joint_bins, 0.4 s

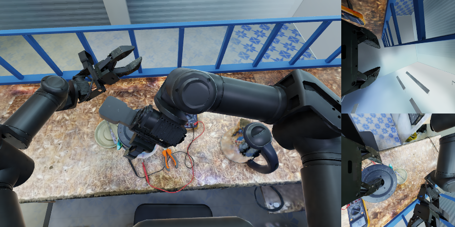R joints -92 -14 75 -102 -136 68 -53, 337 145 215, 17 44 -88, 94 -34 1, 61. L joints 102 135 95 -52 143 45 -49, 637 135 317, 43 -85 29, -31 17 94, 71. Camera 160 19 747, 47 0 -88, 1 -100 0

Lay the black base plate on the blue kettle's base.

132 132 134 131 143 123 139 146 128 128 128 128 128 128 128 192
